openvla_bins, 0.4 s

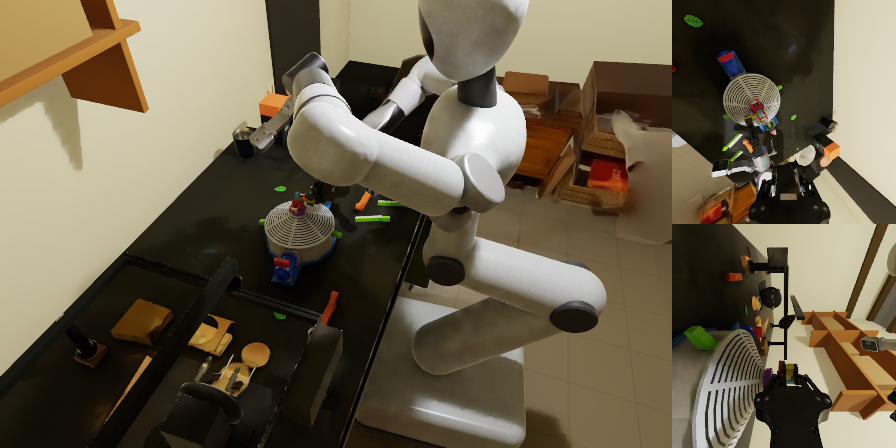R -68 -69 1232, -51 60 -62, -1 -73 -69, 12. L -85 -230 1145, -10 30 95, -74 -66 13, 37. Camera 976, 0 -72 -69

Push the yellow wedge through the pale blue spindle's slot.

124 127 129 128 128 128 0 128 128 128 128 128 128 138
